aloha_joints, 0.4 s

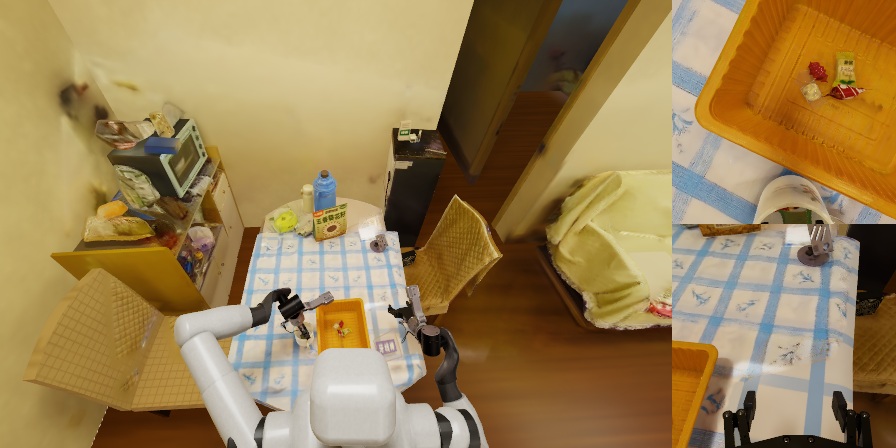R joints -10 28 3 -126 40 58 -12, 454 -246 166, 79 16 -59, 18 -98 -2, 71. L joints -102 37 128 -100 -93 50 -1, 397 150 80, 7 -12 -99, -86 -52 0, 44. Camera -78 46 1254, 68 -3 -74, -3 -100 1
[-1.773, 0.650, 2.228, -1.752, -1.626, 0.880, -0.015, 0.63, -0.180, 0.495, 0.055, -2.200, 0.699, 1.018, -0.213, 1.00]

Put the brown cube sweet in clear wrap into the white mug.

[-1.871, 0.649, 2.202, -1.781, -1.611, 0.959, -0.099, 0.61, -0.180, 0.495, 0.055, -2.200, 0.699, 1.018, -0.213, 1.00]
